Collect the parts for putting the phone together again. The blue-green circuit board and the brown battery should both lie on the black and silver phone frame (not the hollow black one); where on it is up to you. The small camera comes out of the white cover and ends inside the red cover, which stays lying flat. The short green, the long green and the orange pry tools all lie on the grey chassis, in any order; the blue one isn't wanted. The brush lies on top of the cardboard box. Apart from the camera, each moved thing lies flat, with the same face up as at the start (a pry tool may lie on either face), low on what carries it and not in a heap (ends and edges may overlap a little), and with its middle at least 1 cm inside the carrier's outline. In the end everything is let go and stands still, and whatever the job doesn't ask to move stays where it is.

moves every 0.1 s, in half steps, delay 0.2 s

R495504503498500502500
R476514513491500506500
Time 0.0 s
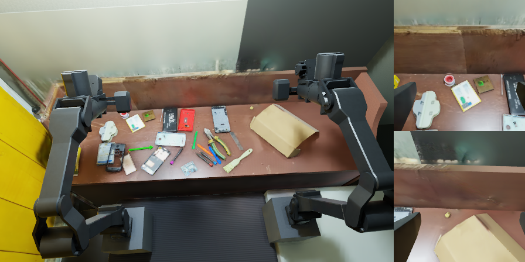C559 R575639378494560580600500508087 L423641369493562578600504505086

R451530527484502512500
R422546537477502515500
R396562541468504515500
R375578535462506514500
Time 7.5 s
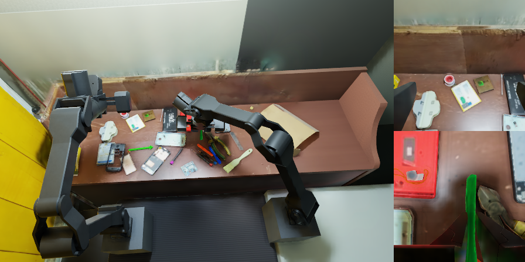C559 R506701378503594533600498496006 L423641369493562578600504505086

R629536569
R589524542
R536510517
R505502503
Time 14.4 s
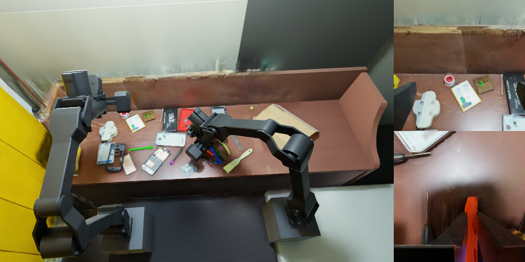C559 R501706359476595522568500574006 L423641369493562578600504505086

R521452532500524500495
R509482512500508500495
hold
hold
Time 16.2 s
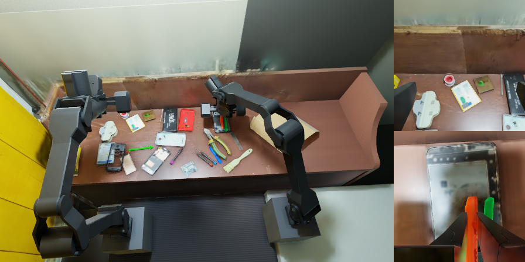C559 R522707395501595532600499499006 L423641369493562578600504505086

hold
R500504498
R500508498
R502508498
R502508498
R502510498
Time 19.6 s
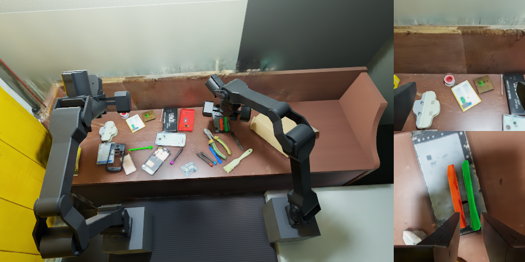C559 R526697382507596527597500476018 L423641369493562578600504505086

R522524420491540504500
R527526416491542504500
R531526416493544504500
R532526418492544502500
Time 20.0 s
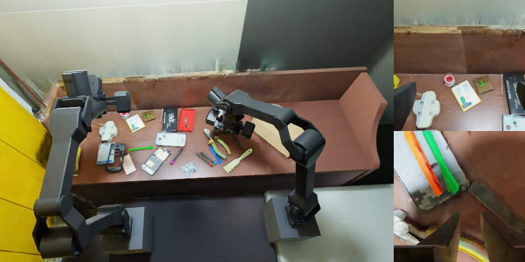C559 R530701367511598519587500450018 L423641369493562578600504505086

R533524423494540501500
R531522432496536499500
R528520441496532499500
R521512457498524498500
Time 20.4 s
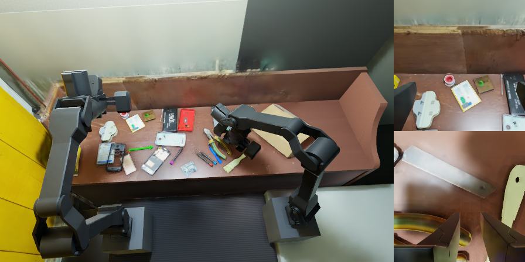C559 R536706352515598512569498428018 L423641369493562578600504505086

R513508475498514500500
R504502491
R502500498
hold
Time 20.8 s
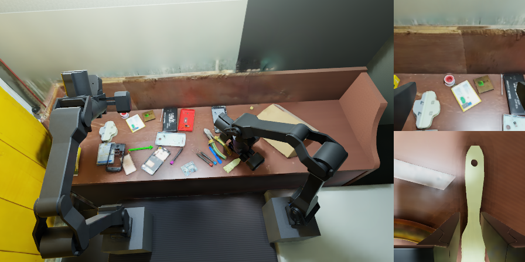C559 R539707346516598509560497420018 L423641369493562578600504505086

hold
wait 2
R502504498500500500508
R503506497500500500508
R503508495
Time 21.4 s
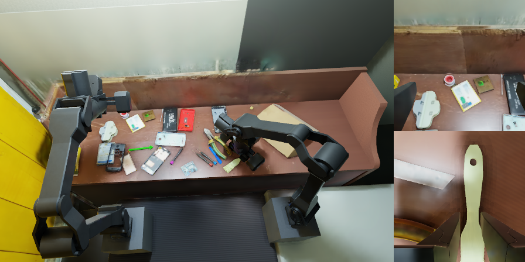C559 R540707346516598509560497420024 L423641369493562578600504505086

R503504495
R500506498
R500508500
R500510500
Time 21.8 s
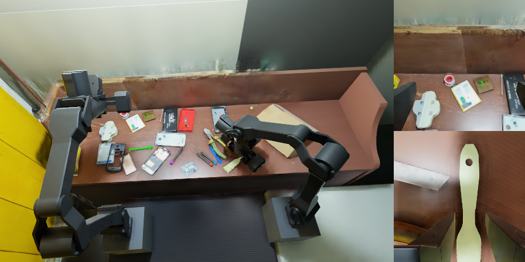C559 R540709345516598509560498420026 L423641369493562578600504505086

R500510500
R500510500
R500510500
R500510500
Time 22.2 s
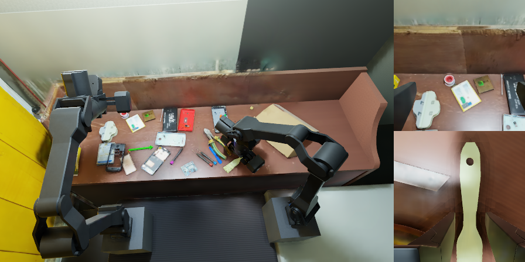C559 R540710345516598509560498420026 L423641369493562578600504505086

R500510500
R500510500
R500510500
R500500500
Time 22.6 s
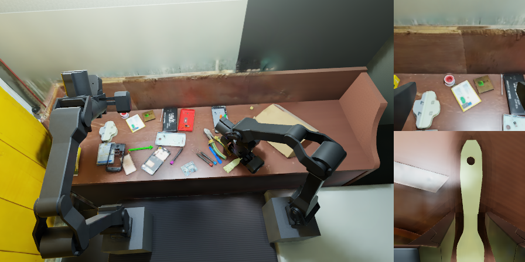C559 R540712345516598510560498420026 L423641369493562578600504505086

R500500500
R498500502
R500498500
R502498498
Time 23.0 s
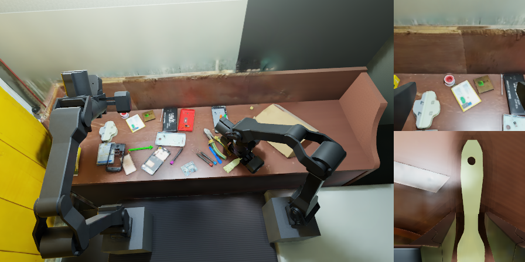C559 R540712345516598509560498420025 L423641369493562578600504505086

R500498500
R500500500500500502475
R500498500502500502475
R500500500500500500488
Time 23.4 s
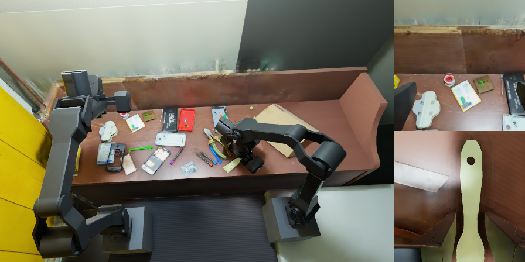C559 R540712345516598509560498420013 L423641369493562578600504505086

R500500500500500500490
R500500500500500500490
R500500500500500500490
R503468503
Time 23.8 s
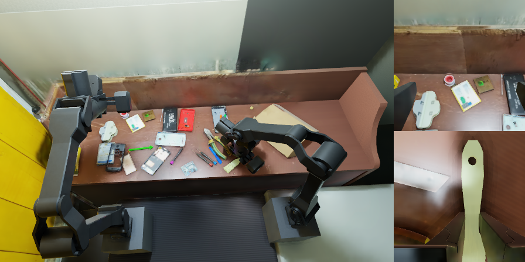C559 R540711345516598510560498420010 L423641369493562578600504505086

R507438505
R519416510500516500490
R532412518500532500490
R538424525500532500490
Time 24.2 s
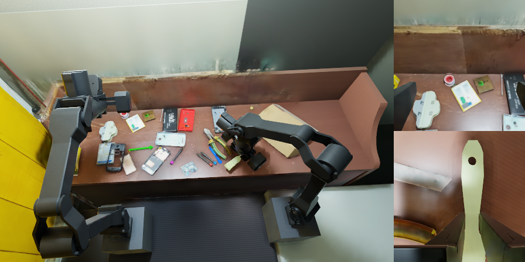C559 R542702346516598509559498419010 L423641369493562578600504505086

R540440524500524500490
R538450525500520500490
R540450524500520500490
R524470515500512500490
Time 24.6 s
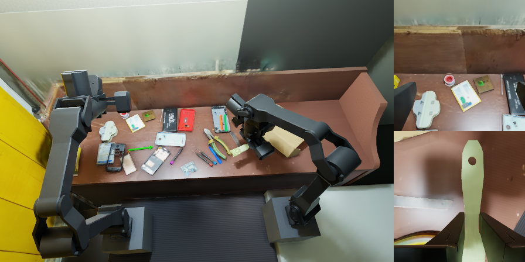C559 R549688352518598506541498409010 L423641369493562578600504505086

R507490505
hold
hold
hold
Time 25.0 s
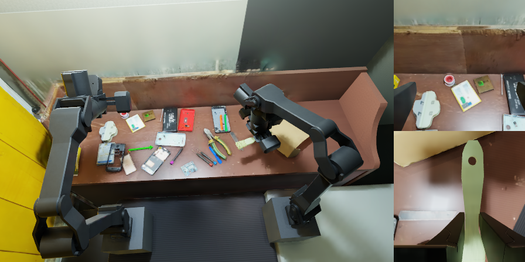C559 R552684354518598505537498407010 L423641369493562578600504505086

hold
R508502509500504500490
R527508533500514500490
R558518563500530500490
R587526584500542500490
R613532588500546500490
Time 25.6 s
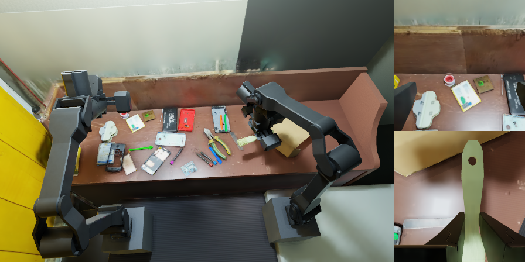C559 R558686360518598503526498404010 L423641369493562578600504505086

R628538581498546500490
R631538566498544500490
R612532546500536498490
R573520525500522500490
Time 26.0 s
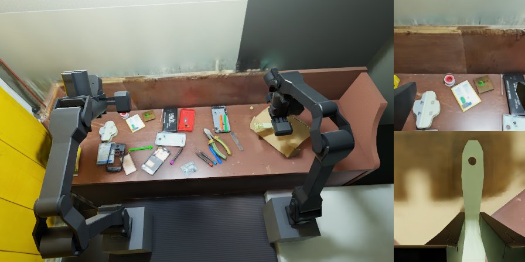C559 R583694377518598496494497400010 L423641369493562578600504505086

R527508511500508500490
R505500503
hold
hold
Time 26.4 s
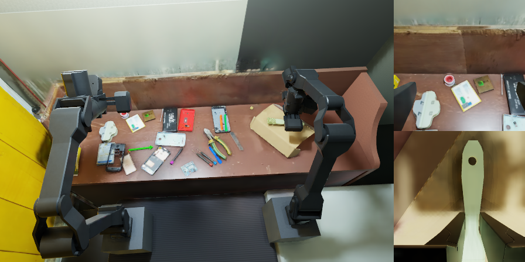C559 R591696380518598494485497401010 L423641369493562578600504505086

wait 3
R500504500
R500508500
R500510500
R500510500
R500510500
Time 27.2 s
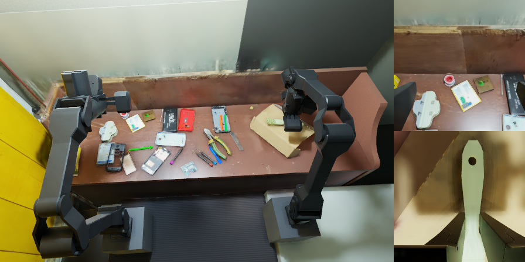C559 R591697380518598494485497401010 L423641369493562578600504505086

R500512500
R500510500
R500506500
hold
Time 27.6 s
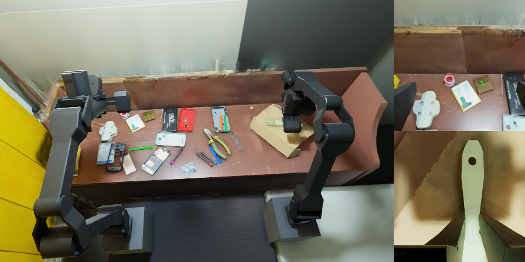C559 R591699380518598494485497401010 L423641369493562578600504505086

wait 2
R500500498500500500530
R500498500500500500531
R499474496500500500526
R499448494500500500505
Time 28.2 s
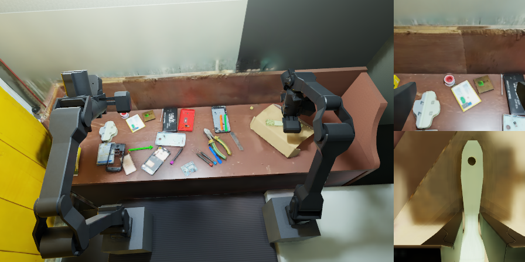C559 R591699380518598494485497401035 L423641369493562578600504505086

R497428478
R497420468
R494414444
R494412424
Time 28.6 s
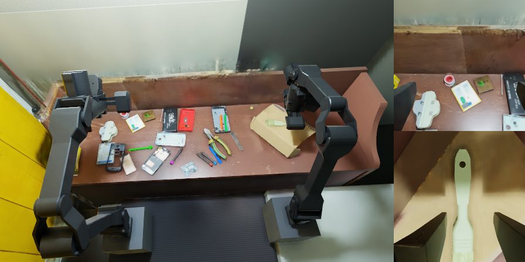C559 R591685375518598494485497401041 L423641369493562578600504505086

R497446447
R498484482
hold
hold
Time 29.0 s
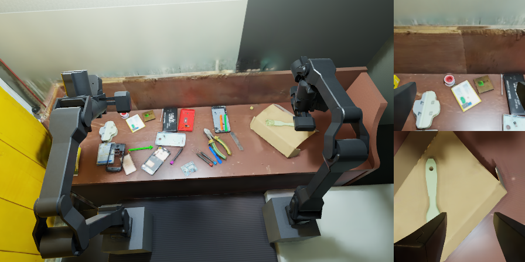C559 R590675367518598494485497401041 L423641369494562578600504505086

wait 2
L500506508
L502522528495496497500
L508550556491492494500
L513576579488488492500
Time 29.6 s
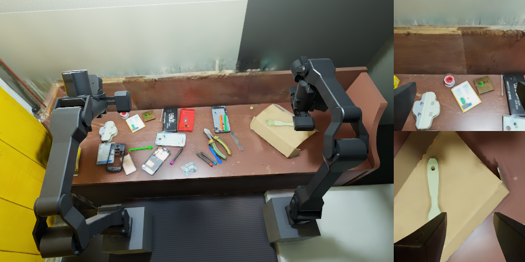C559 R590675367518598494485497401041 L423642371494563577600504505086

L518600592486486493500
L525620597484484493500
L534638593485482495500
L540648581485482497500
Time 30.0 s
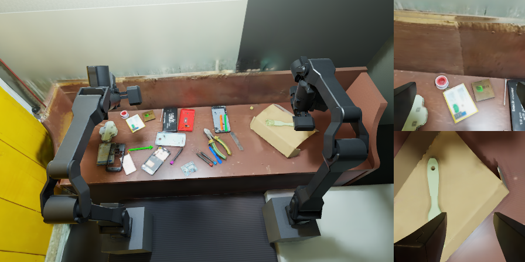C559 R590675367518598494485497401041 L426662388490571570599500514086

L540650565487482499500
L539644549487484499500
L533626532490486500500
L527598519494490501500
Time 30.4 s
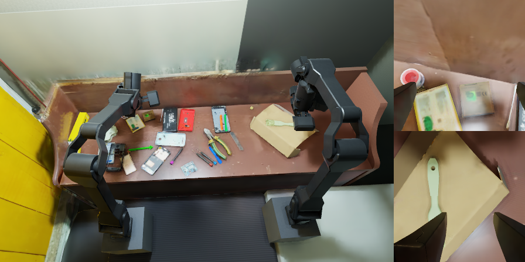C559 R590675367518598494485497401041 L434692401482578561597501526086

L517558511498494500500
L505524503
L500504502
hold
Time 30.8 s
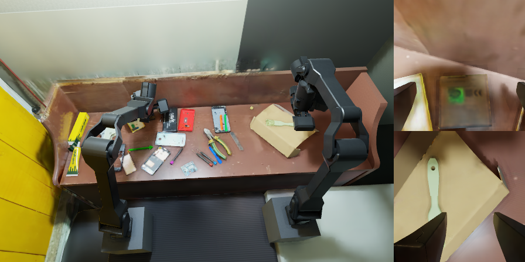C559 R590675367518598494485497401041 L438705404479579557595503531086

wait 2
L500504500498498500476
L498508502498496500476
L498508502500496500488
L500506502500498500509
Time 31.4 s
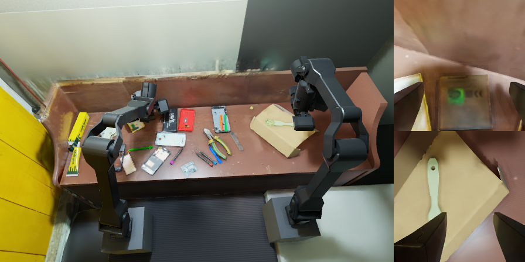C559 R590675367518598494485497401041 L437706404478579557595503532059

L500506502
L500508500
L500508500
L500508500
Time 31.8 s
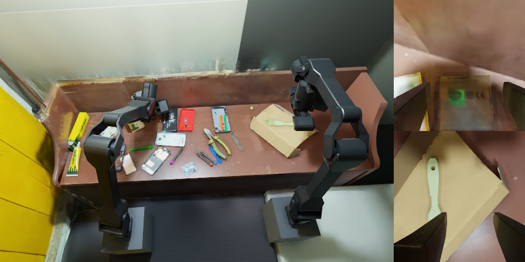C559 R590675367518598494485497401041 L437707404478579557594503533062

L500510498
L500510500
L500510500
L500510500
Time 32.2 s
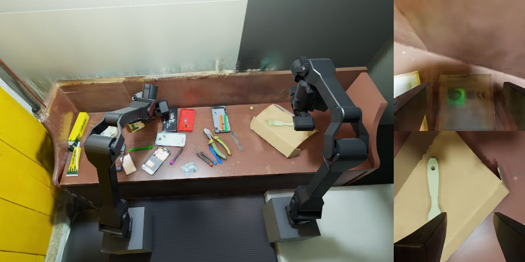C559 R590675367518598494485497401041 L437709404478579556594503533062

L500510498
L500510498
L500510500
L500510500
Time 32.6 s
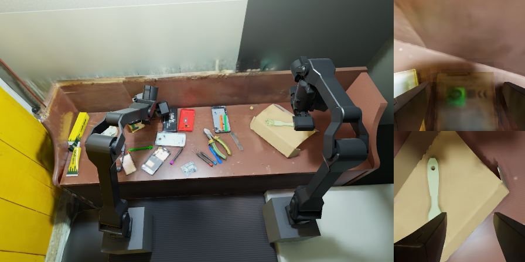C559 R590675367518598494485497401041 L437711404478579557594503533062

L500510500
L500500500
L500500500
hold
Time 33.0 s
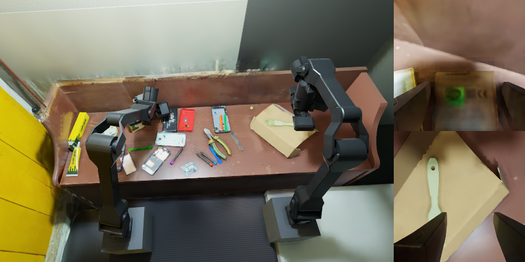C559 R590675367518598494485497401041 L437712404478579557594503533062

hold
hold
L502502500500500500460
L500502498500500500460
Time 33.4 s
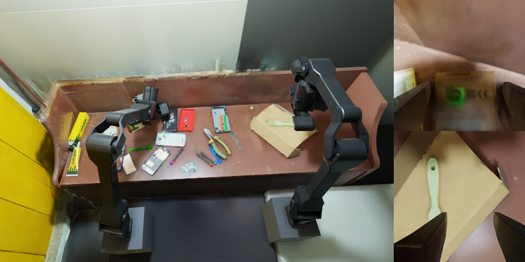C559 R590675367518598494485497401041 L437712404478579557594503533062

L498500500500500500460
L500502498500500500460
L500502498500500500460
L500502500500500500460
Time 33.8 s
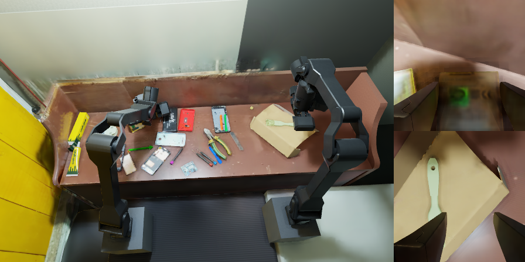C559 R590675367518598494485497401041 L438712404478579557594503533048

L503472493
L504440489
L515416464500516500490
L527404445504532499490
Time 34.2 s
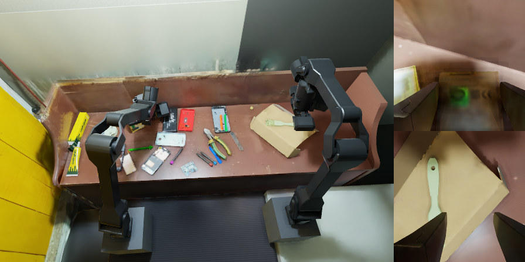C559 R590675367518598494485497401041 L438705402478580556595503532048

L518442461502524500490
L508480488502510500490
L500496502
hold
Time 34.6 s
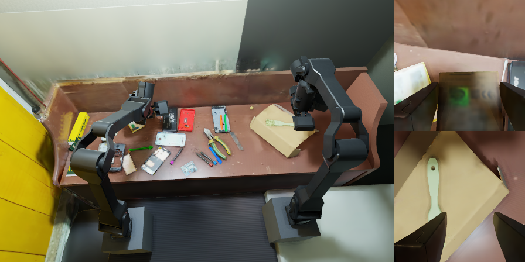C559 R590675367518598494485497401041 L441696396486580559598502519048

L500496502
L502496502
L500496502
hold
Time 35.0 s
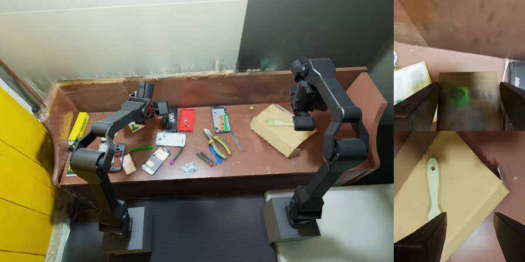C559 R590675367518598494485497401041 L441696396487579559598502519048

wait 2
L503500495500504500490
L510504479498514500490
L521514455494528501490
L529522433492540502490
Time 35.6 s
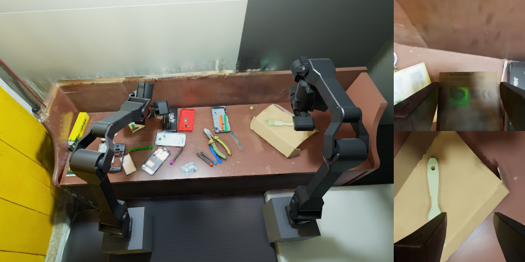C559 R590675367518598494485497401041 L442696395489579560599502516048

L537528416494550499490
L541532403496558499490
L541532395498562498490
L541532393502560498490
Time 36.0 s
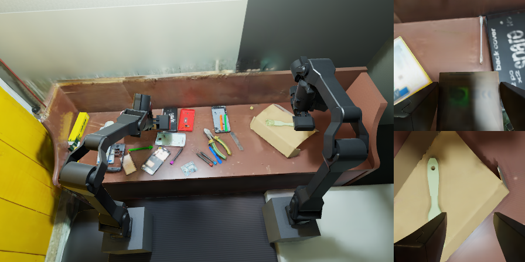C559 R590675367518598494485497401041 L450701376512582556597501477048

L536530398504554499490
L532528409506548499490
L524522429506538499490
L513514456503522497490
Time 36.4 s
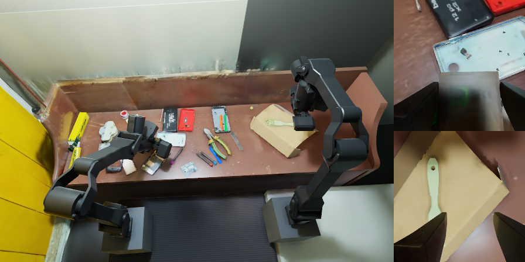C559 R590675367518598494485497401041 L457706357533580550583500444048

L504504483502508498490
hold
hold
hold
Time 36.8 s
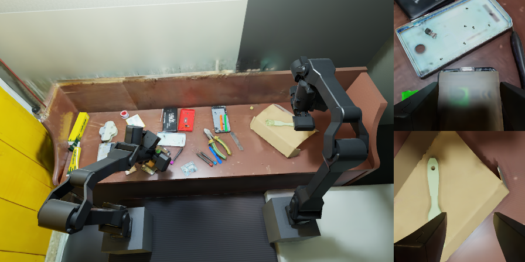C559 R590675367518598494485497401041 L458707353538578549579500439048

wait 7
L502504502
L502506502
L500510502
L500510502
L502508500
